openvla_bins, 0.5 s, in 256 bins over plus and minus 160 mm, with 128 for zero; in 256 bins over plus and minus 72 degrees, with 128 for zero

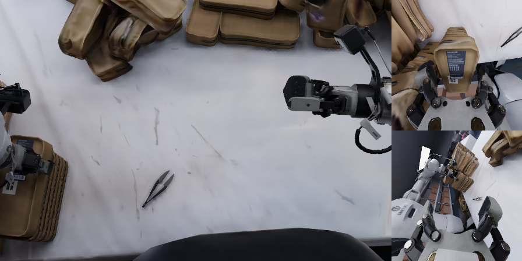R 151 -57 782, -99 -7 11, 12 -26 96, 112. L -329 66 879, 0 26 97, 99 12 -3, 95. Camera 1051, 0 -25 -97

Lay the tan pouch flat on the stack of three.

128 128 128 128 128 128 238 138 114 79 128 128 128 204
